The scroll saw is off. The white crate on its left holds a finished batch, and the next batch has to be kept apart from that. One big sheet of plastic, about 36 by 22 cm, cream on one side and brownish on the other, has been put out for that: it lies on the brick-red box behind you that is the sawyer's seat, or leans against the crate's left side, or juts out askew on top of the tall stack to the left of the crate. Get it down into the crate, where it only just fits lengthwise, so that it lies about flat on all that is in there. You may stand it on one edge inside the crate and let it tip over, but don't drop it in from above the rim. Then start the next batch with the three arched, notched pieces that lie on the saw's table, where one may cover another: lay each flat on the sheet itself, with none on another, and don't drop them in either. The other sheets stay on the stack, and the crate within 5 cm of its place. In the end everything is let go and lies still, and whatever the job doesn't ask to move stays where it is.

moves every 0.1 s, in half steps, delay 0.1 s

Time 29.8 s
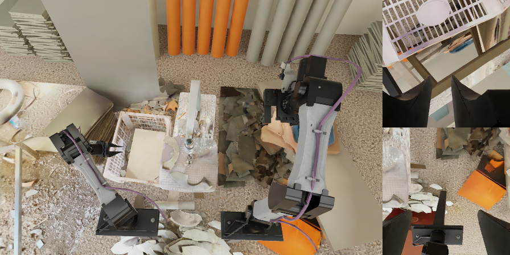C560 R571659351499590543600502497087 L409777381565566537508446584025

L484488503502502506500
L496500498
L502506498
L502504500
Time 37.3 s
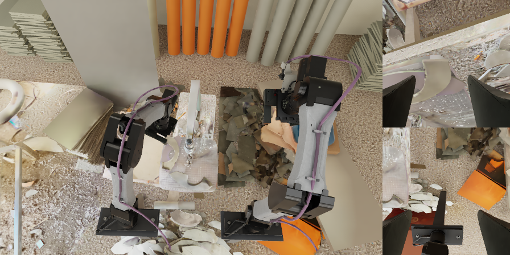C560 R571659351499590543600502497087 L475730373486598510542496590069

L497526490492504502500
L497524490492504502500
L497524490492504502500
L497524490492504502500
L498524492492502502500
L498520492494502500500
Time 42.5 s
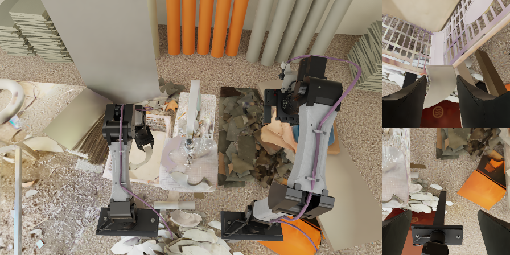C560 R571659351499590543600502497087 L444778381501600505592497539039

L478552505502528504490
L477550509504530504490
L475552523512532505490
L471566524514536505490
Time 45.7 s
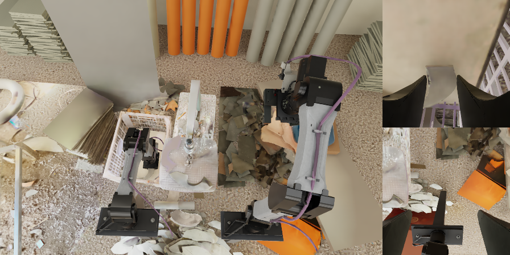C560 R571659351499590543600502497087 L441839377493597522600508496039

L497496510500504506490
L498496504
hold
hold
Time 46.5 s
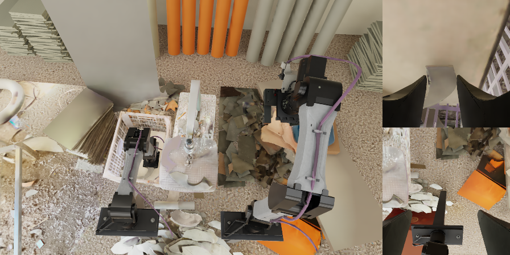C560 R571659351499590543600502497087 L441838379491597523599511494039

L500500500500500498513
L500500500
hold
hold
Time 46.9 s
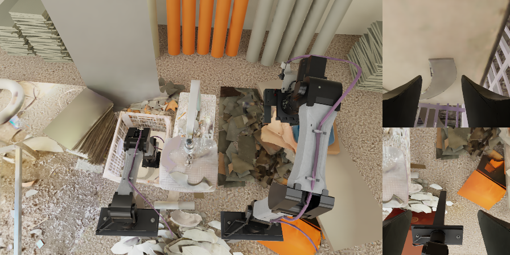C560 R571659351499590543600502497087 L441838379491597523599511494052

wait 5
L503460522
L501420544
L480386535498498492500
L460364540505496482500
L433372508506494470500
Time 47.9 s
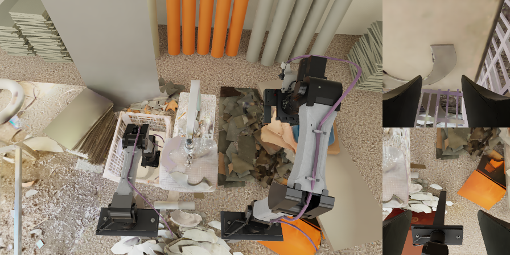C560 R571659351499590543600502497087 L440830378493598518599508494052

L420392471502492462500
L431402444503492456532
L447398443507492452532
L474382458511490455518
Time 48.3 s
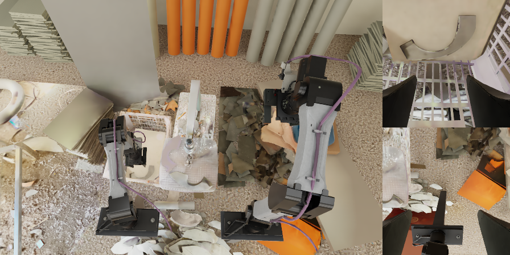C560 R571659351499590543600502497087 L426813370509598517599490504074

L492368473514488459500
L515362483510484467500
L531362486504480472500
L545364493495476480500
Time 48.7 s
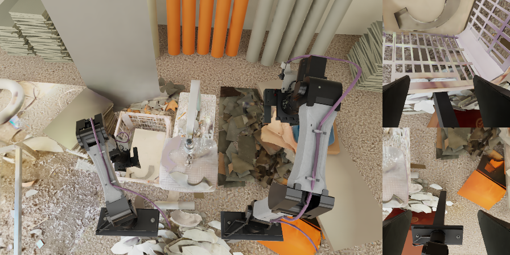C560 R571659351499590543600502497087 L424794361526594520595471513084

L554366495489470485500
L560368498486466493500
L568370496482464499500
L565374488480460505500
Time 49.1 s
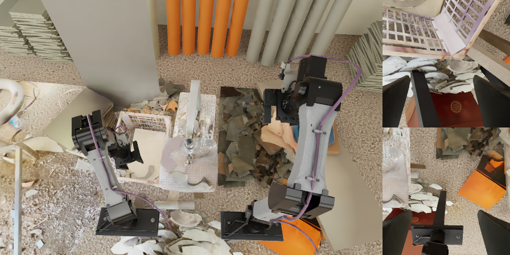C560 R571659351499590543600502497087 L433773358531594517591466525084

L559378481479458509500
L554378475481454511500
L550378475485452511500
L545378477487448513500
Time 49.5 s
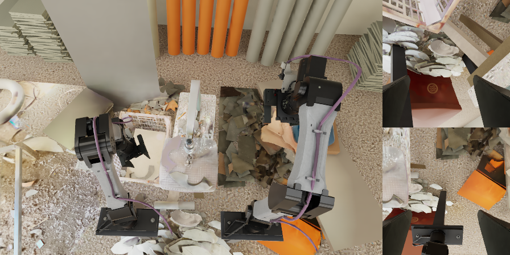C560 R571659351499590543600502497087 L444753354526596510586472543084

L543378477489446513500
L557390477489446513500
L569398478487448515500
L573420484489452515500
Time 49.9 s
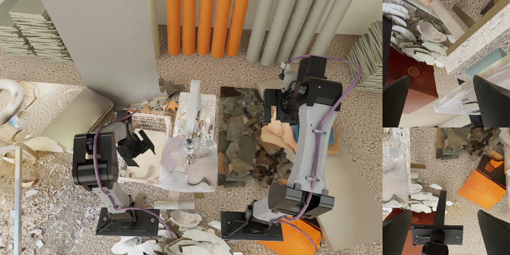C560 R571659351499590543600502497087 L454733348519598506577481561084

L566432500495456518500
L562440504497458518500
L540458508499466512500
L542468506503468514500
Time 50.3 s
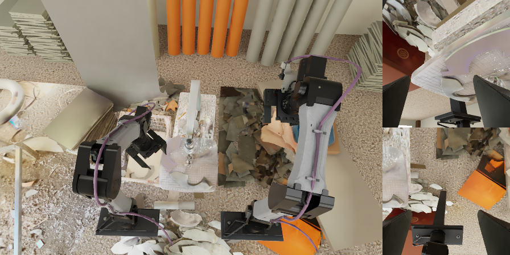C560 R571659351499590543600502497087 L468724344511599500568492573084

L544474497501470514500
L551474493503474514500
L542474500505474512500
L526478508505478510500
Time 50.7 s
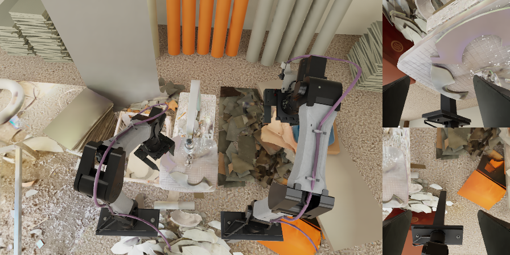C560 R571659351499590543600502497087 L476722340505600497562499579084

L513492511508482508500
L503504510506486506500
L500512506504490506500
L498516502504492506500
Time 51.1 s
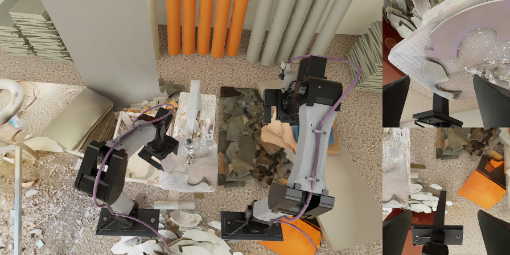C560 R571659351499590543600502497087 L478722341504600499558498582084

L496522496500494506500
L494524492498494506500
L494526492498494508500
L493524490496494508500
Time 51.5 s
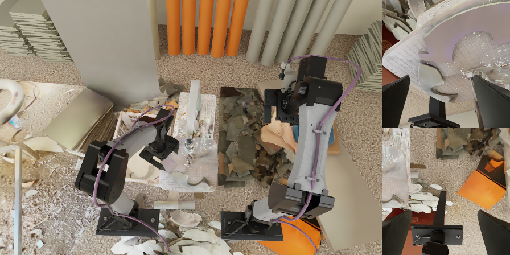C560 R571659351499590543600502497087 L479724342504600501556496582084

L493520490496496508500
L492514494498496506500
L492510494498496506500
L492510494498496506500
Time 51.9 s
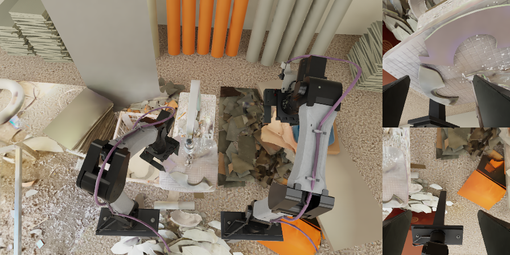C560 R571659351499590543600502497087 L479725342504600501556497583084

L492510494498496506500
L492510494498496506500
L494508496498496506500
L496504498
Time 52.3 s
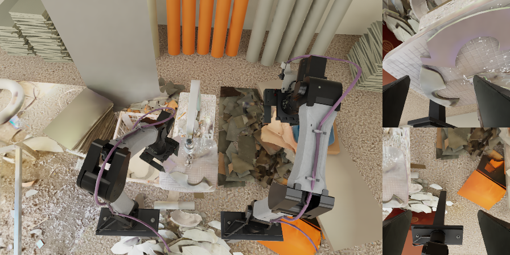C560 R571659351499590543600502497087 L478726341502600500555499583084

hold
hold
hold
hold
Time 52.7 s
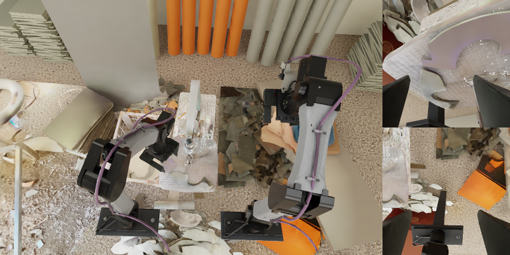C560 R571659351499590543600502497087 L478727341501600500554500584084

L500512498
L498522500
L498526498
L498522500
L500518502
L500518502
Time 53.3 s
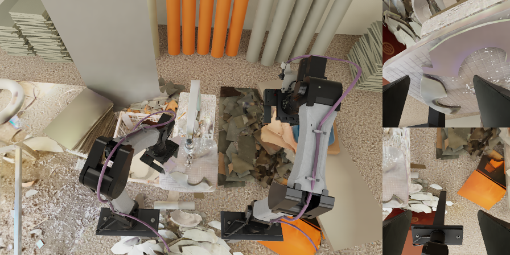C560 R571659351499590543600502497087 L478730341501600499554500584084

L500518502
L500518500
L500516500
L500510500
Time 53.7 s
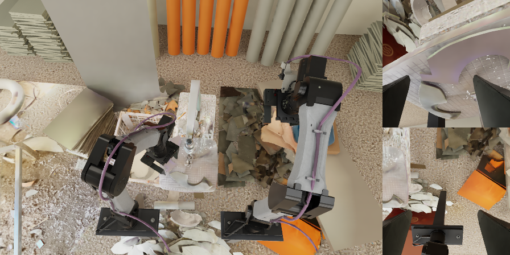C560 R571659351499590543600502497087 L478733341501600499554500584084

L500504502
hold
hold
L500502502502500498460
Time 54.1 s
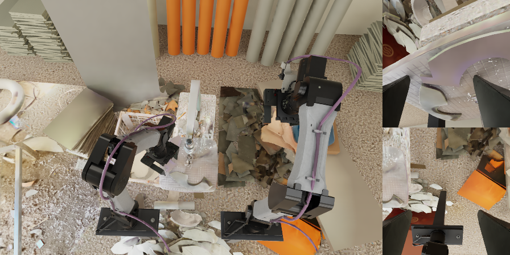C560 R571659351499590543600502497087 L478734340500600499554501584084

L500502502502500498460
L500502500502500500460
L498500498500500500460
L498502498500500500460
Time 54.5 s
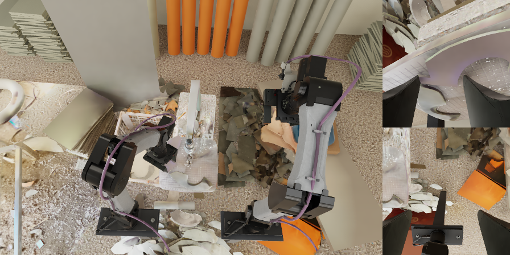C560 R571659351499590543600502497087 L478734341501600500554500584056

L498502498500500500460
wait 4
L494478502
L490454505500496500490
L468448526502486498490
L451448551508478494490
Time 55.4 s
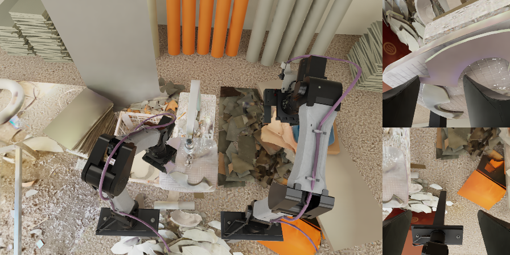C560 R571659351499590543600502497087 L476732339499600496553504585056

L438450568514472493490
L438464568514474495490
L438478568514478495490
L436490566512478495490
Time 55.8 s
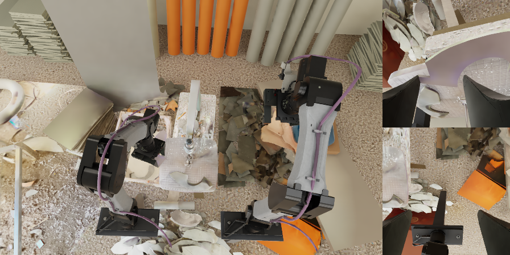C560 R571659351499590543600502497087 L466729346500600497537503593056

L455494551510486497490
L465514552508492498490
L467528558508494498490
L458542566506490498490
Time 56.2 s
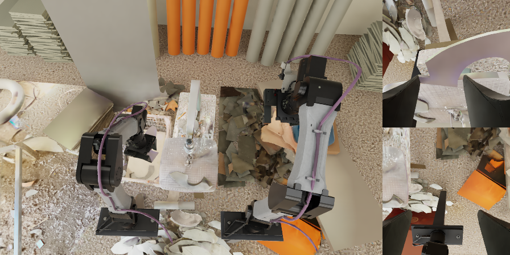C560 R571659351499590543600502497087 L458732352501600499527501596056

L467526550506494498490
L479532549506498500490
L485542553508500500490
L483560555506500502490
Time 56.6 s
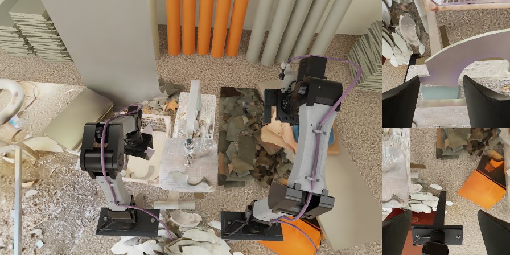C560 R571659351499590543600502497087 L453740358501600499522501597056

L484542539
L486542541
L485548551506500502490
L485564555
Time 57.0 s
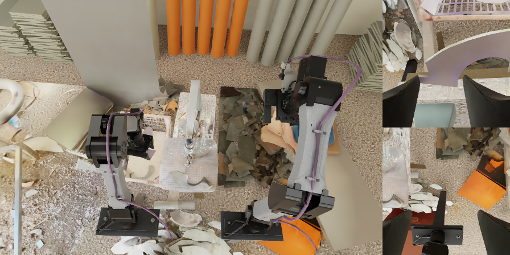C560 R571659351499590543600502497087 L452751362500600498521502598056

L486546541
L486546541
L485550553506500502490
L485564557
